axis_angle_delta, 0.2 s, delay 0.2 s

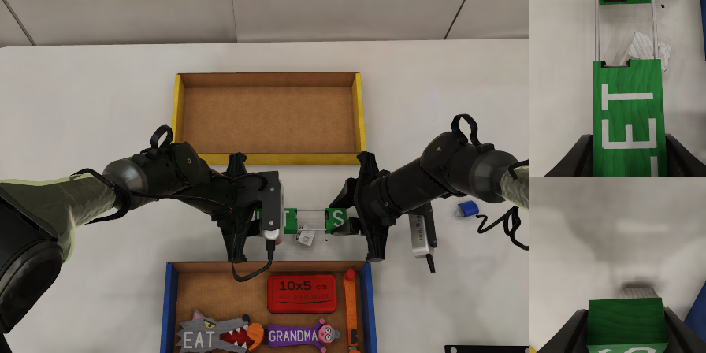R 264 -111 58, -2 54 -84, -100 -1 2, 35. L 263 8 58, 1 -51 -86, -100 -1 -1, 35. Camera -9 -11 857, 40 2 -92, 0 -100 -2

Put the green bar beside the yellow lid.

right position: 0.0 -0.1 0.0; gripper: 0.0
left position: -0.1 0.8 0.0; rotation: 0.48 0.13 -0.87 0.9; gripper: 0.0
